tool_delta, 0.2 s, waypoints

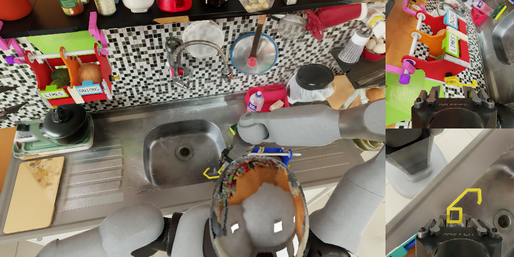R 127 929 403, -23 97 -7, -79 -15 60, 32. L -498 537 465, 49 39 77, 9 86 -50, 49. Camera 1127, 0 84 55, 100 0 0

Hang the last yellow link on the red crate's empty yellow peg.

R501562466490485469488 L500500500500500500501
